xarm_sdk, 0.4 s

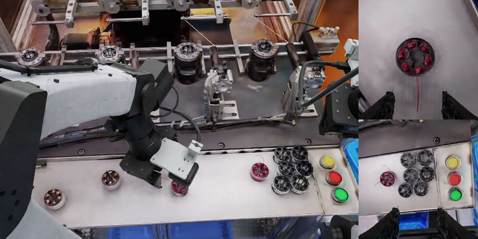R 176 -217 181, 24 7 -97, -17 -98 -11, 37. L 184 73 39, -12 -24 -96, -86 51 -3, 45. Camera -117 56 622, 60 -3 -80, -6 -100 0
right.set_servo_cartesian([176.4, -217.4, 180.8, -173.3, -13.1, -11.2])
right.set_gripper_position(331)
left.set_servo_cartesian([183.9, 72.6, 38.8, -178.4, -15.5, -121.4])
left.set_gripper_position(409)

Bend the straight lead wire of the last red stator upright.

right.set_servo_cartesian([176.4, -217.3, 180.7, -173.3, -13.2, -11.2])
right.set_gripper_position(337)
left.set_servo_cartesian([180.2, 75.2, 28.8, -180.5, -15.7, -120.8])
left.set_gripper_position(411)
